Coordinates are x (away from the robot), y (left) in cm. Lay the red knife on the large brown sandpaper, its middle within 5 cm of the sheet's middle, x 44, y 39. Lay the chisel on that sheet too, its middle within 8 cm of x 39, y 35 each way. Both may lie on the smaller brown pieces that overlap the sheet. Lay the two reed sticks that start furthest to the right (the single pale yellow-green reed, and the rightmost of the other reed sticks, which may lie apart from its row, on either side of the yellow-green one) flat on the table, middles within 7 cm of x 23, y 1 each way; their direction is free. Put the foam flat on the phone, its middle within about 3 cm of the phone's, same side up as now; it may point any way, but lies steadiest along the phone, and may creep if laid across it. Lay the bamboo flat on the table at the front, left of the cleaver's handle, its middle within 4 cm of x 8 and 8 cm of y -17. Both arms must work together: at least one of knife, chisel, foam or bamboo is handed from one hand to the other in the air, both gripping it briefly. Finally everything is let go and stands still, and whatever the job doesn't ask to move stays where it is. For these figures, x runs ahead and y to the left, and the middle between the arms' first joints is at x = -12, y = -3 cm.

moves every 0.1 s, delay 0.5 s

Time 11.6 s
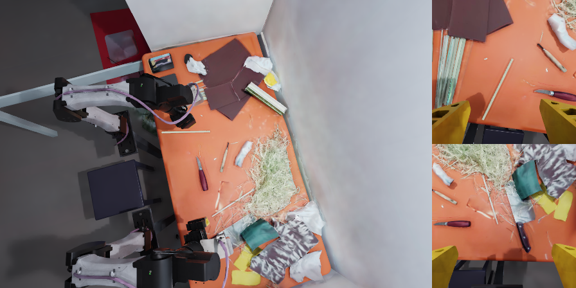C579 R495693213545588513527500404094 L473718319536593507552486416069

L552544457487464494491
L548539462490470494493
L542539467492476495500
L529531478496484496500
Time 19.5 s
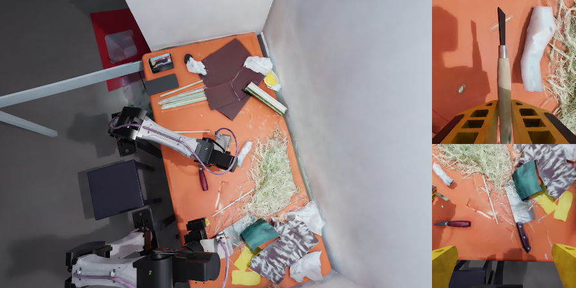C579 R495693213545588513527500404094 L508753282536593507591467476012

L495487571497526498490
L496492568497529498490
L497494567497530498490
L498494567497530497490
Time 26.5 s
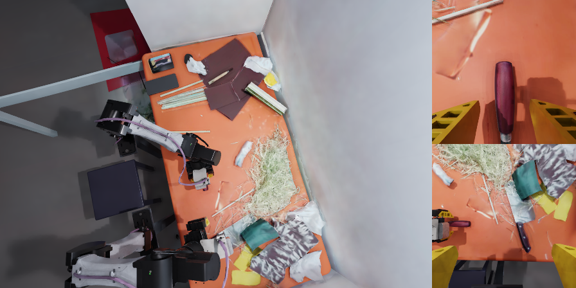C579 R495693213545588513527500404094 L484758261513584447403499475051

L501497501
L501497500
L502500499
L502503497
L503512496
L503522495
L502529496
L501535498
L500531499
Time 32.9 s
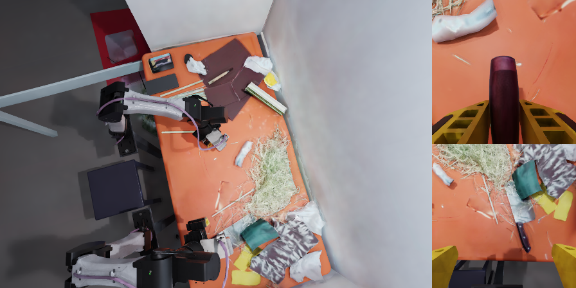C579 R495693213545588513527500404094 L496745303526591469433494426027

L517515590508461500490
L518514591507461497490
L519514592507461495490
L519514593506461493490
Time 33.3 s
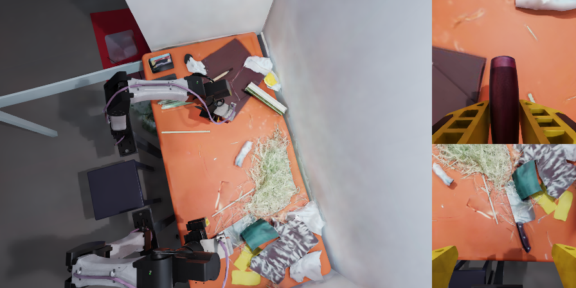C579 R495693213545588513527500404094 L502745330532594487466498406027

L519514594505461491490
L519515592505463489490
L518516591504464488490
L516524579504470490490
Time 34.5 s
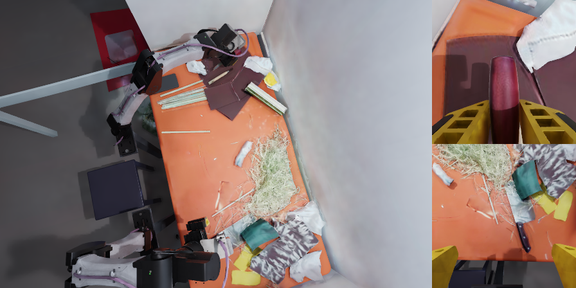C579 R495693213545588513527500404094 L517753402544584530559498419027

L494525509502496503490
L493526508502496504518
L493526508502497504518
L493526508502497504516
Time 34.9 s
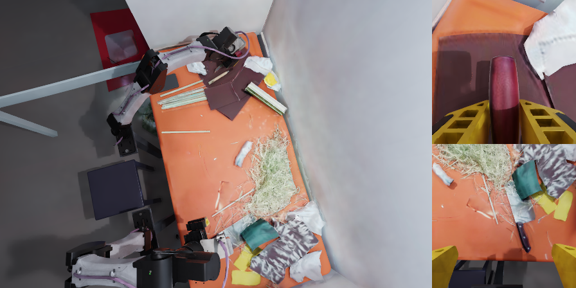C579 R495693213545588513527500404094 L519759404545583531560497420027

L492526507501497505500
L492525506501497505500
L493519505500498504500
L495509503
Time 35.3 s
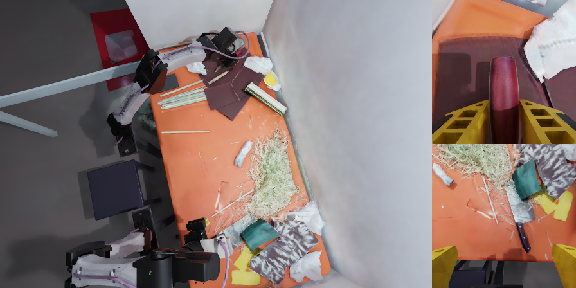C579 R495693213545588513527500404094 L520759405547583532560497420035

L499499502
L501496501
L501496500
L501496500
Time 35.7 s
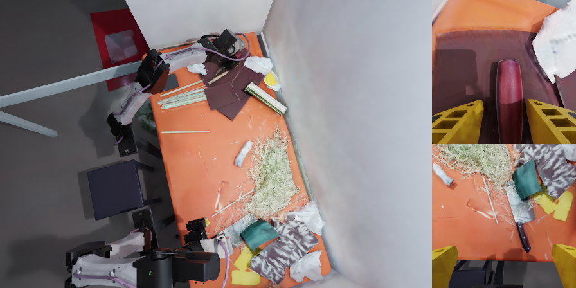C579 R495693213545588513527500404094 L518764406544584533562499421044

L501496500
L501497500
L501496500
L501497500
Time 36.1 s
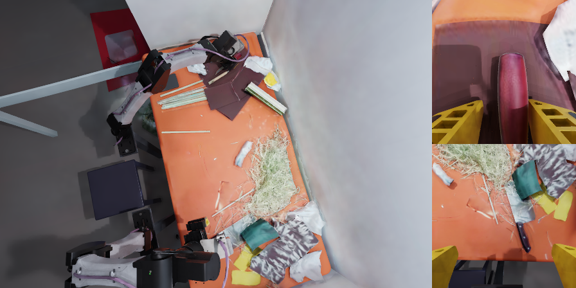C579 R495693213545588513527500404094 L517766406542584534563500422044

L501497500
L501497500
R502510503499499502494 L501491500
R505520506497498504494 L501485500
R510544511495495509483 L501469498
R516562518492492513486 L501455497
R521575521491491516478 L503448482497499499500
R525579522490490515484 L503446466495498499500
R526577521490489514477 L504455441490496500500
R525576521491488513484 L508465421487495500500
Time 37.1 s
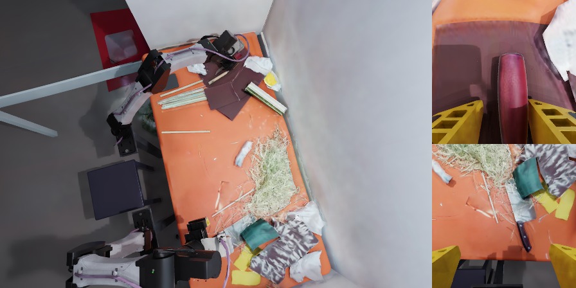C579 R495697213542590512528500404086 L517765406542584534563500422044

R525575522492488513479 L509479408484494501505
R522576522493488513486 L504492406482492503505
R521568522494491510489 L500499409481490504505
R521559522496493506500 L498499412481489504500
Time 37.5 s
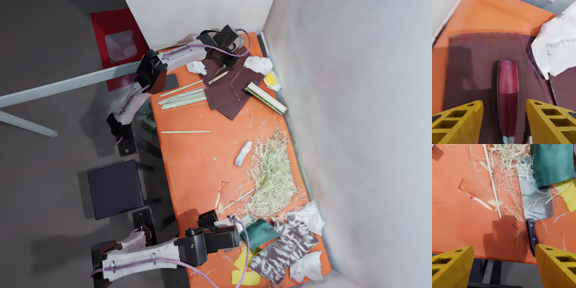C579 R499721220521597508537500407058 L518755403541585532564498423044

R520538519498495501500 L499496413481489503500
R518524516499497498500 L500492412481489503500
R512510510500498497500 L501491411481489503505
R507504505 L500491411481488504505
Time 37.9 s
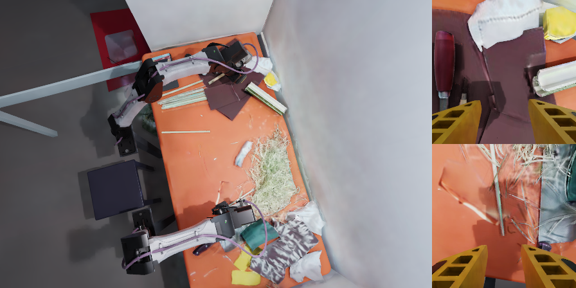C579 R507747227503600502547500412032 L524749375540589521565488425049

R502502502 L501490411481488504505
R500502501 L503489412481488504500
R498502501 L503495414481488506500
R498502501 L501505416482489509500
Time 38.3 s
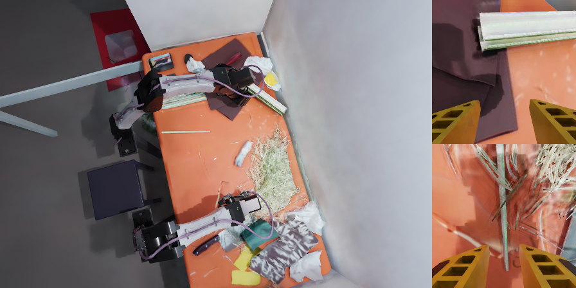C579 R511761233500600501551501414030 L526752348536593509571480433051

R498502501 L497522426485490511500
R498502500 L493532436488491512500
R497501500 L491531457492493510500
R498500499 L494525472495495507500
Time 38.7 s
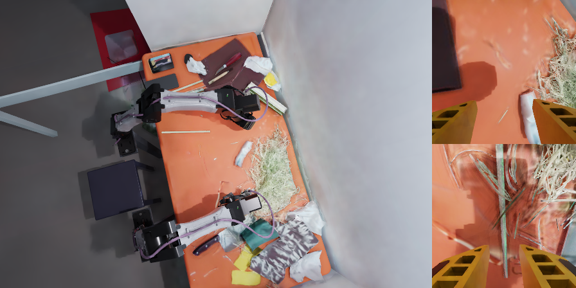C579 R513761234502600502551500414030 L529747319535593496576469442057

L496515488497496504500
L497510495498497503500
L496511496499498504500
L494512497499499504500
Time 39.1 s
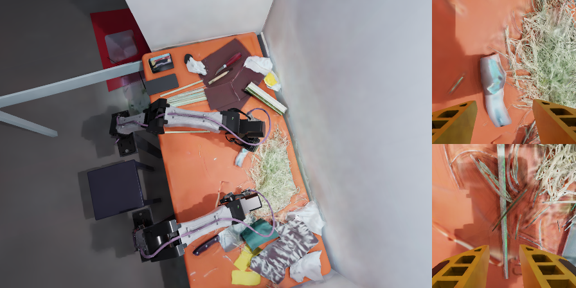C579 R513762234502600501552500414030 L531750295532594485580465451057

L494512497500499504500
L494512497500500504500
L494511497500500504500
L495510499500500504500
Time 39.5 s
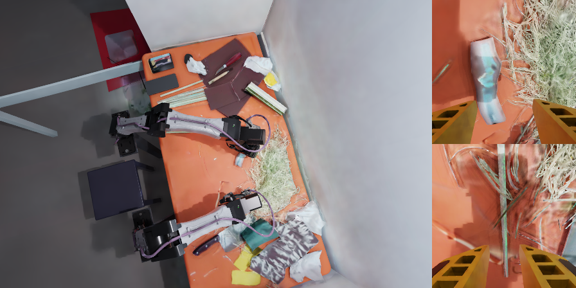C579 R513762234501600500552500415030 L531752291531594483582465455057

L495508499500500503500
L496504499
L497500500
L499498500
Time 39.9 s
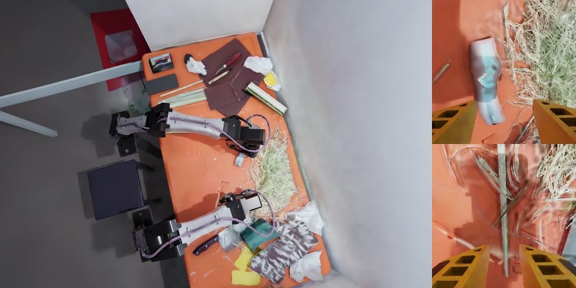C579 R513762234501600500552500415030 L531753291531594484583465456057

L500497499
L500497499
L500497499
L501497499
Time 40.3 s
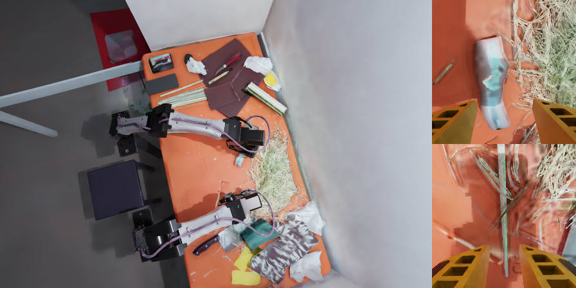C579 R513762234501600500552500415030 L530756291528595484584468456057

L501497500
L501497500
L501497500
L501497500
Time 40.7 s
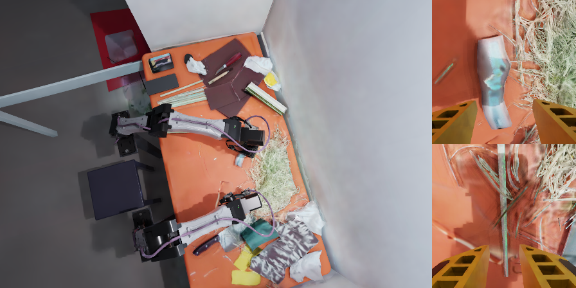C579 R513762234501600500552500415030 L530756291528595484584468456057

R500503500 L499500498500498500500
R500506500500499500500 L498503496500497500500
R500515500 L497513495500496500500
R500522499 L497521495500495499500
R498524499 L501521498500496497500
R497522499 L507515500500496495500
R498516499 L512503501500497493500
R499512499 L512499502500498493500
R498509499 L509497502501499494500
R497507499 L506496502501499496500
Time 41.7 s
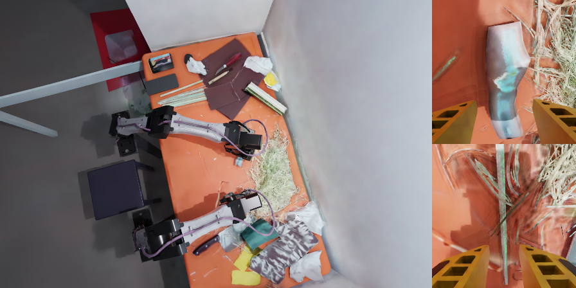C579 R513765234501600500552500415030 L526764289523596484587473458057

R496506498 L506496503501499496500
R496505498 L505496503501499496500
R495505498 L504496503501499497500
R495505498 L504496503501499497500
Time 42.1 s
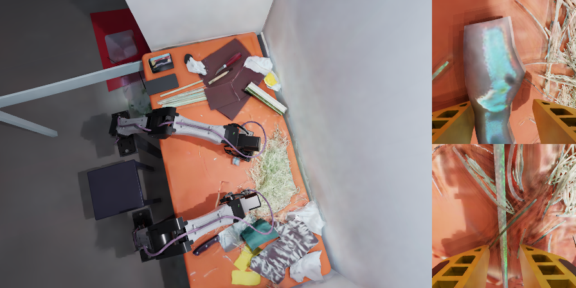C579 R514769234501600500552500415030 L527768288525595484587471460057

R496505498 L504496503501499497500
R496504498 L503496502
R496504498 L502497502
R495504498 L502497501
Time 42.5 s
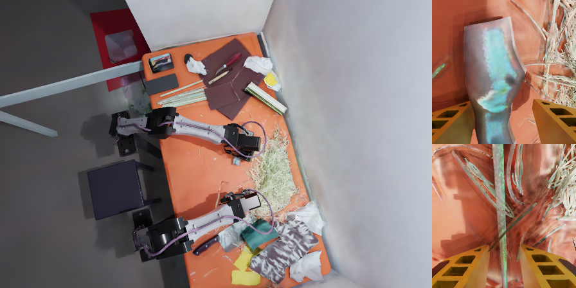C579 R514769234502600501552499415030 L527768288526595484586470460057

R495504498 L501497501
R496504498 L500497500
R495504498 L499497499
R495504498 L499497499
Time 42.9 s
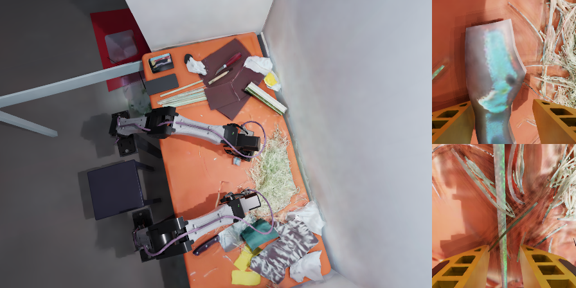C579 R514769234502600501552499415030 L528768288528595484586468460057

R495504498 L499497499
R495504498 L499497499
R495504498 L499497499
R495504498 L499497499
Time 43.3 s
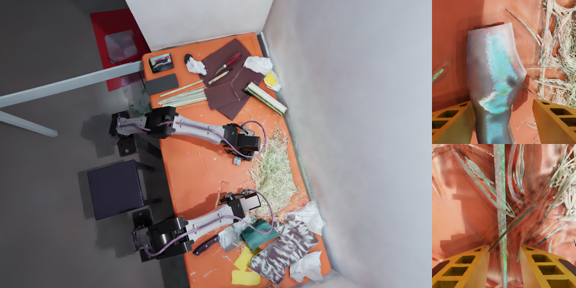C579 R514769234502600501553499415030 L528768289529595485586468460057

R495504498 L499498499
R495504498
R495504498
R495504498
R495504498
R495504498
R495504498
R495503498499500502470 L500505500500500501495
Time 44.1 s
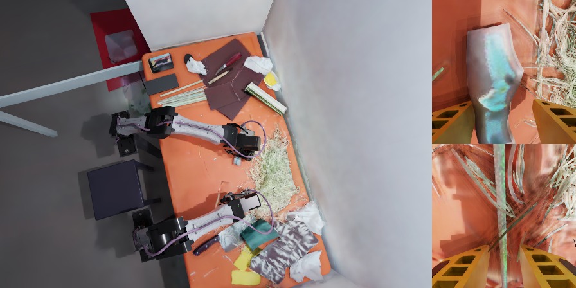C579 R514769234502600501553499415030 L528767289529594485586467460057

R495501498499500502470 L500510500500500501495
R495501499500500502490 L500509500500500500460
R496501499 L500508500500500500460
R495501499 L501508500500500500463
R495501499 L500511500500500501468
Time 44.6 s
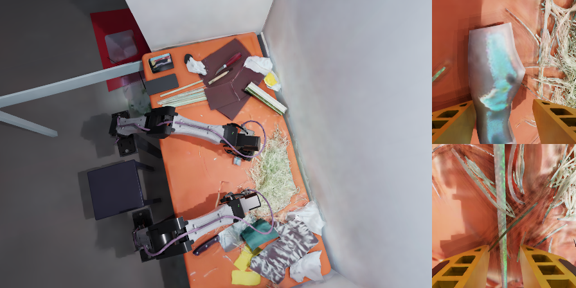C579 R514769234502600500553499415020 L528767289529595485586468460056

R496501499 L500512500501500502468
R496501499 L500512500501500501468
R496496499 L500512500
R496490499 L500511501
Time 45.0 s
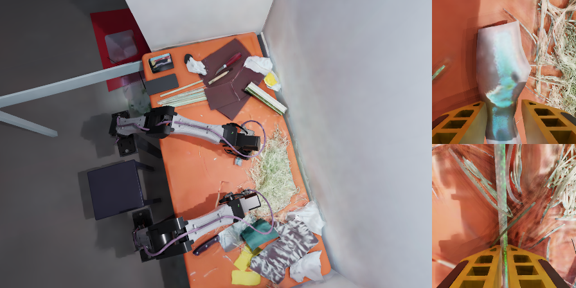C579 R514769234502600500553499415004 L528766289530594485586467460033

R496473499 L499506501
R496456499 L499500501
R497450499 L496483501
R502447501 L492466502
R504457502502500496497 L492458502
R504469501502500496497 L493451502
R503478501501500497497 L498455501
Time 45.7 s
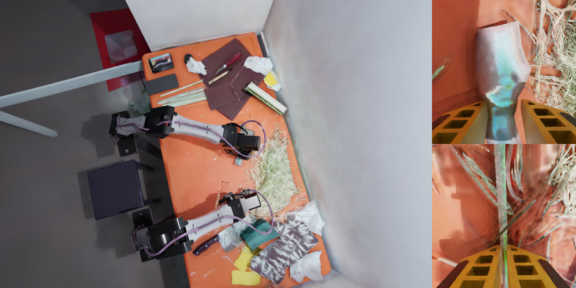C579 R513769233500600499553499415004 L528766289530594485586467461033

R505480502502500496497 L499464501500500497490
R507480503502500495497 L500474501
R509481503502500495497 L500480501
R508482503502500495497 L501481501
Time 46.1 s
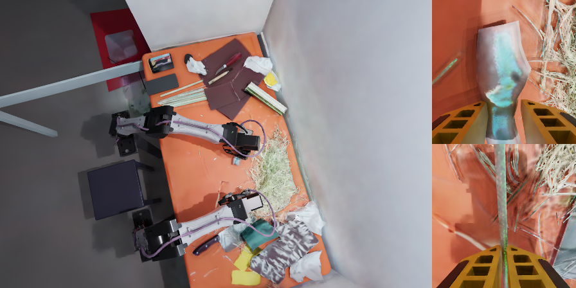C579 R512760233498600498553500415004 L526764289526596485587470460032

R506487503502500496497 L502480500500500497490
R502494501 L503482500499500497490
L502485500
L501491500
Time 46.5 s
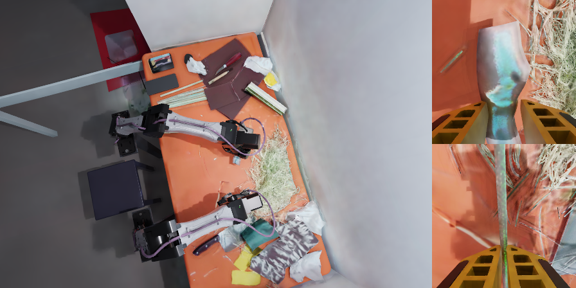C579 R511758233496600498553500415004 L525758289526595485587470460032

L500496499
hold
L499504500
L500503500
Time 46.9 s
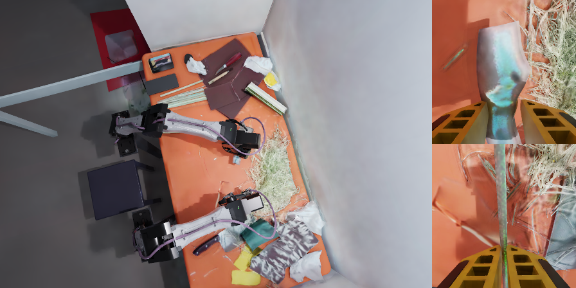C579 R513754233501600499553499415004 L525755289527595485586469460032

L500503500
L500503500
L500503500
L500503500
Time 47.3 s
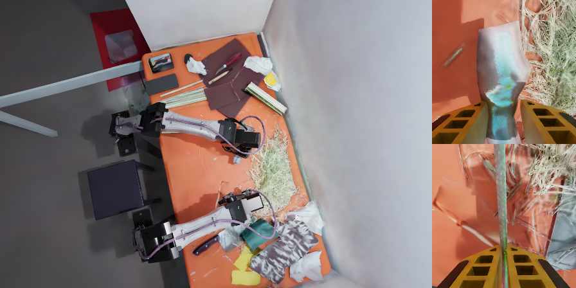C579 R513754233501600500553499415004 L526753289529595485586468460032

L500503500
L500503500
R497499508 L494501505501501500490
R494497515 L488498511501503500490
R484494536 L471493526501507501490
R476491555 L460485540501511499490
R468493569 L451482553501515497490
R465496573499504500497 L449484556501518496490
R465504571499506501497 L447492555501521496490
R465510568498508502497 L445499552500523497490
R470521556498509503497 L443502551500525498490
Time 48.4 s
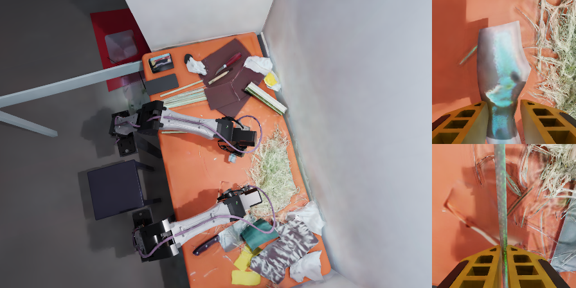C579 R511753240501600500555499417004 L518755292524596484586472458032

R474528546497509503497 L442502551500525497490
R484535528498508502497 L440501550500526497490
R492540518498507500497 L436501549499526498490
R498536509499506499497 L435502548499527499490
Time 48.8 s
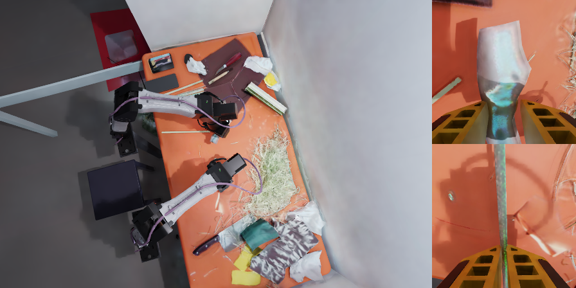C579 R500751266503600502559500419004 L500750312522596482581472448032

R499534502499505499497 L433503546498528500490
R498527500499503500497 L431504544498528500490
R497520500 L430503542497528500490
R498514500 L430503541496528499490
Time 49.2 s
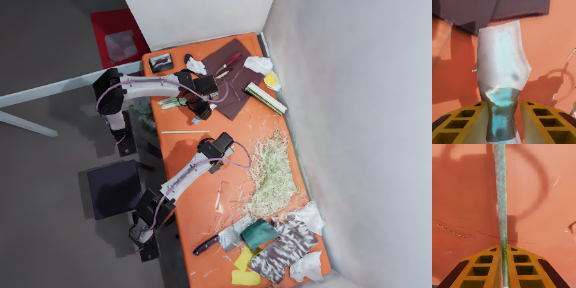C579 R492759281500600500557500418004 L482750332520596479570471435031

R497512498498502500497 L431503540495529499490
R495512496497502501519 L439508537495527500490
R495512495497502501519 L446515534496524500490
R494512495497502502514 L460525520495519501490
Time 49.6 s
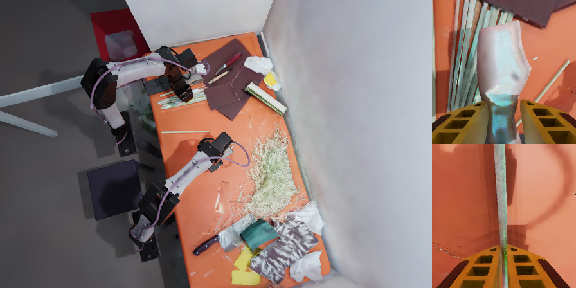C579 R493766282501600501555500416004 L462750352516596476557471423031

R495511496497502502500 L471530510495515501490
R496506498 L484531501496511501490
R498502500 L493530497497508501490
L495525495497505501490
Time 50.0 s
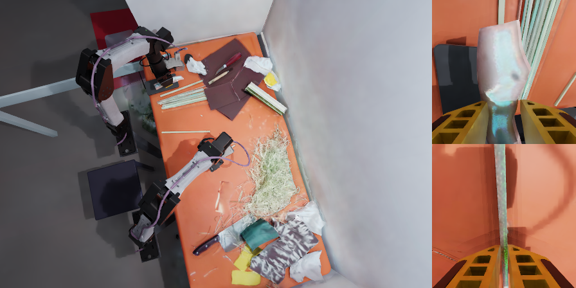C579 R493766283502600502554501416014 L442751369514595473542469415031

L496520495497503501490
L497514495497502501490
L496511494496501501490
L496511493496501501522
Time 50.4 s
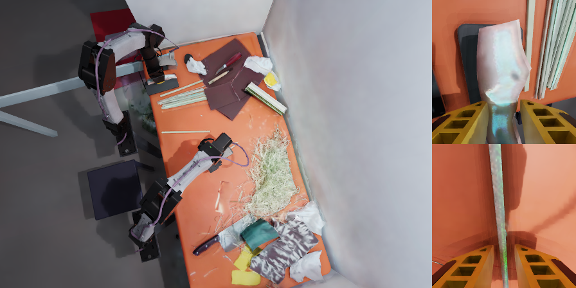C579 R492769282500600500553500415021 L433757375510595470532468411031

L495510492495501502522
L495510492495501502520
L496508493495501502500
L497505494497501501500
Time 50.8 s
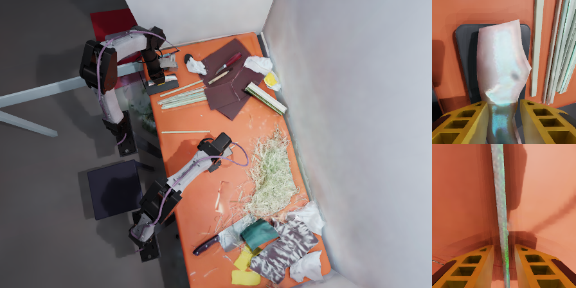C579 R492769282500600500553500415021 L434760375510595471530469410031

L497501496
L498500497
L499499498
L499499498
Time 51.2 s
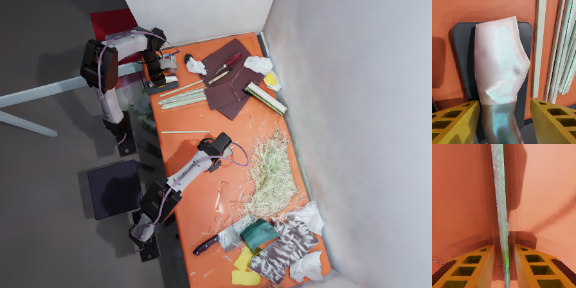C579 R492769282500600500553500415021 L433762375509595469530468410052

L498499498
L498499498
L499499498
L499500498
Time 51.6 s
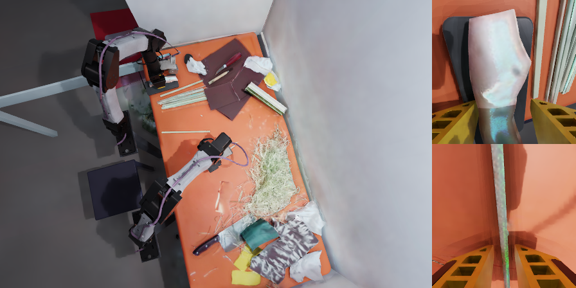C579 R492769282500600500553500415021 L433763374509594468529467410052

L499500498
L499500498
hold
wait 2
R501493501 L499495499
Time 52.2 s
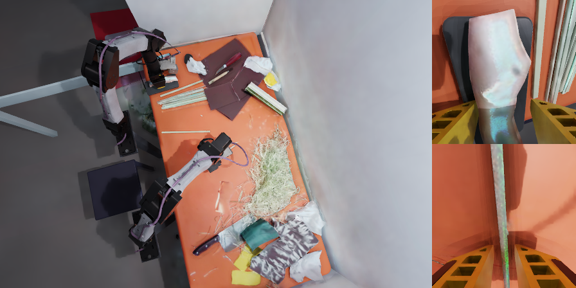C579 R492769282500600500553500415021 L433763374509594467529466410052

R501486501 L499490499
R502473494501504499500 L499477499
R502462487502509500500 L502464502
R504457467503523500511 L509452499505501498500
R508455451506536501511 L515444494508502497500
R509461436507546503514 L523452474511505498496
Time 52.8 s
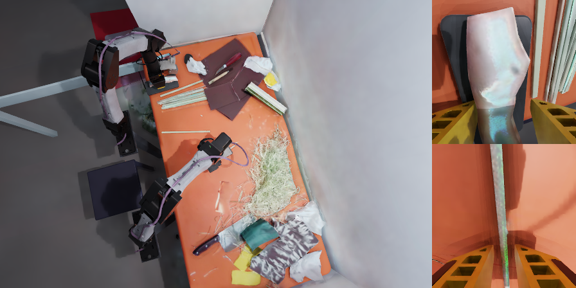C579 R492769282500600499553500415021 L432763373508594467529466411052

R507469431507551505509 L531463458512507499500
R504475434507553507514 L537478443514508499494
R502476437507553508509 L539489438515508500500
R501475438508553509513 L543496440517507499494
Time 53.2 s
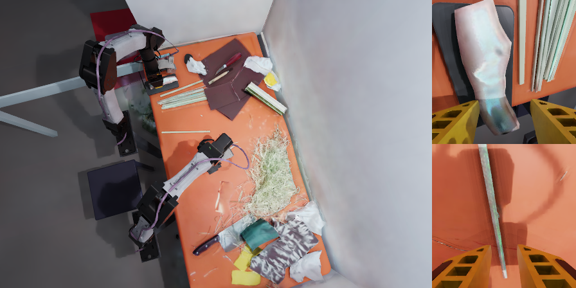C579 R493761278500600500544500410028 L431756371506593465529465411052

R501475438508553509509 L548498444519505498495
R499476439507552510513 L549502448519503496494
R498477441507550511509 L549505451518501495500
R495482456506540511508 L544515461515498494500
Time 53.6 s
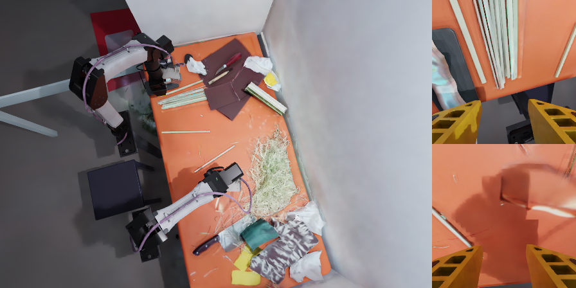C579 R498751254499600505494505400046 L439745354501596474517474405047

R495483469505530508500 L541524469511497494500
R496486488504518504500 L534533481508495494500
R495489499504509502500 L531536487505495493500
R495492503503505501500 L528527493504495491500
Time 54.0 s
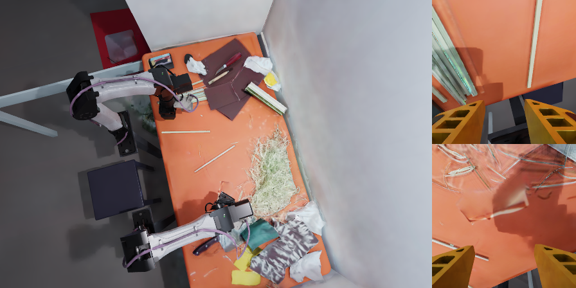C579 R502744232498599512442509419062 L450746330493599488501488401039

R497492502503503500500 L529518495502496490500
R498492502502503499500 L527508498502498490500
R499492502502502499500 L524503498501499491500
R499493502 L520500499501499493500
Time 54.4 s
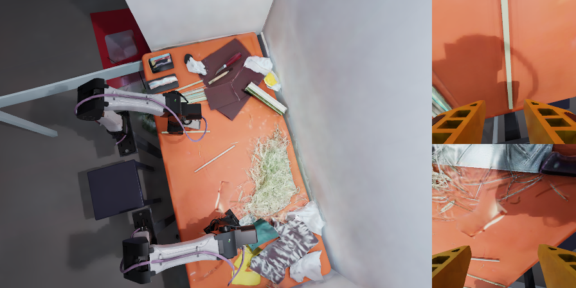C579 R502741220494599516420505440067 L455755318490599498498497400039

R499495501 L518500499501499494500
R499497500 L517500499501500494500
L517499499501500494500
L515498499501500494500
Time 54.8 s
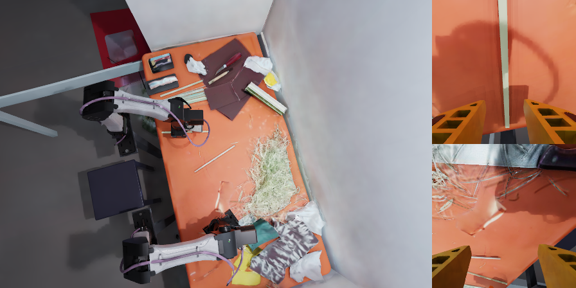C579 R501741221493598517418504442067 L458761317492600499502499400039

L512498500501500496500
L509497500500500497500
L507497501
L503498500
